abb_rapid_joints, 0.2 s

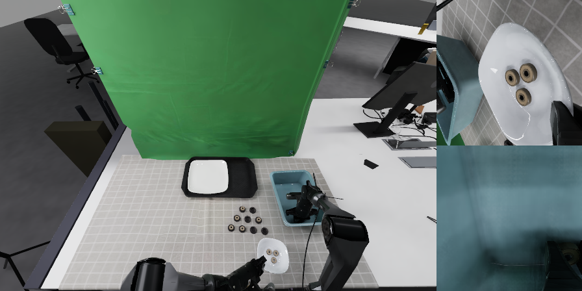R joints -10 110 -65 -1 58 -9, 304 -348 18, -16 0 -99, 1 -100 0, 20. L joints -88 101 -50 95 22 -26, 106 -123 83, 40 -63 -66, -37 55 -75, 3. Camera -48 33 923, 69 1 -72, 0 -100 -2
T_ROB_R: MoveAbsJ [-9.7,109.8,-64.9,-0.6,57.8,-8.5], vmax, fine, tool0;
T_ROB_R: g_MoveTo 20.3;
T_ROB_L: MoveAbsJ [-87.8,101.3,-50.2,95.3,21.6,-25.9], vmax, fine, tool0;
T_ROB_L: g_MoveTo 3.4;

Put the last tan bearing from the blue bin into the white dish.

T_ROB_R: MoveAbsJ [-9.6,108.1,-66.0,-0.4,60.6,-8.1], vmax, fine, tool0;
T_ROB_R: g_MoveTo 8.5;
T_ROB_L: g_MoveTo 0.0;
